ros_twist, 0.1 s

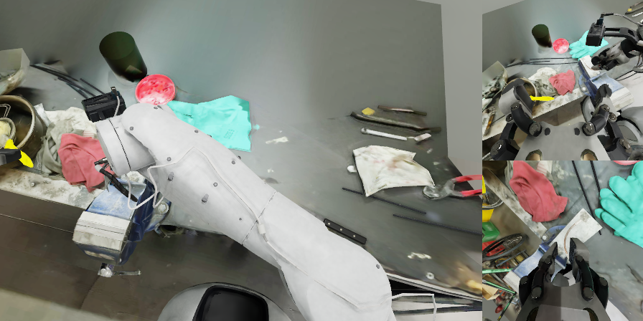R 404 285 122, 13 44 -89, 69 -68 -24, 22. L 356 449 278, 77 -30 -56, -37 -93 -1, 120. Camera 236 4 719, 35 9 -93, 24 -97 0

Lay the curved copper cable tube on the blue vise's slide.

right_twist: {linear: {x: 0.016, y: 0.018, z: -0.020}, angular: {x: 0.01, y: -0.02, z: 0.16}}
right_gripper: {position: 0.022}
left_twist: {linear: {x: 0.000, y: 0.000, z: 0.000}, angular: {x: 0.00, y: 0.00, z: 0.00}}
left_gripper: {position: 0.120}
